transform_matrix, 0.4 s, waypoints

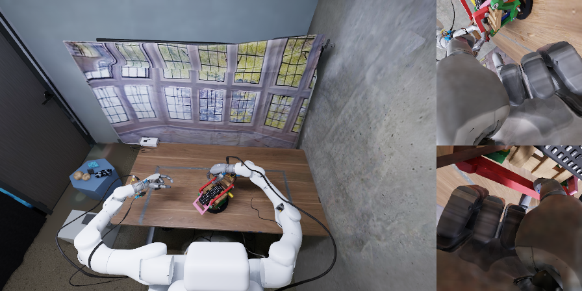R 538 50 189, -23 26 -94, -74 -68 -1, 10, tips -48 -158 229, -46 -174 228, -23 -147 130, -4 -151 127, 16 -156 123. L 480 303 238, -28 -89 -37, 89 -10 -44, 37, tips -70 143 224, -69 189 224, -30 149 127, -9 149 125, 11 154 120. Camera -87 5 1293, 65 0 -76, 2 -100 1
right matrix: 0.635 -0.737 -0.231 0.538 -0.690 -0.676 0.261 0.050 -0.348 -0.006 -0.937 0.189; gripper: 0.010; thumb: -0.048 -0.158 0.229; index: -0.046 -0.174 0.228; middle: -0.023 -0.147 0.130; ring: -0.004 -0.151 0.127; little: 0.016 -0.156 0.123
left matrix: -0.356 0.892 -0.279 0.480 0.452 -0.097 -0.887 0.303 -0.818 -0.442 -0.369 0.238; gripper: 0.037; thumb: -0.070 0.143 0.224; index: -0.069 0.189 0.224; middle: -0.030 0.149 0.127; ring: -0.009 0.149 0.125; little: 0.011 0.154 0.120

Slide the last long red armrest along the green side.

right matrix: 0.500 -0.847 -0.181 0.542 -0.793 -0.531 0.298 0.041 -0.349 -0.006 -0.937 0.189; gripper: 0.000
left matrix: -0.356 0.892 -0.279 0.480 0.452 -0.097 -0.887 0.302 -0.818 -0.442 -0.368 0.238; gripper: 0.040; index: -0.069 0.188 0.224
